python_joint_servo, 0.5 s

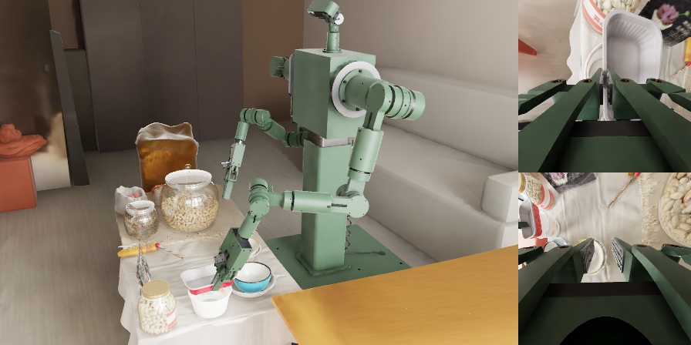R joints 98 -108 56 105 -7 -94 -140, 428 -144 228, 36 32 -88, -7 -93 -36, 29. L joints -103 -88 106 -84 -19 73 -23, 599 312 120, 32 -32 -89, 8 -93 36, 5. Torso joints 25. Base. Camera 910 1573 976, -32 -88 -34, -94 34 0
right.servo_j([1.718, -1.890, 0.975, 1.836, -0.119, -1.636, -2.439])
right.gripper.move(0.029)
left.servo_j([-1.803, -1.535, 1.856, -1.472, -0.333, 1.274, -0.402])
left.gripper.move(0.005)
torso.move(0.025)
base.move(0.000, 0.000, 0.000)

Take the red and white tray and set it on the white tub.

right.gripper.move(0.030)
left.servo_j([-1.794, -1.526, 1.848, -1.454, -0.343, 1.250, -0.384])
left.gripper.move(0.000)
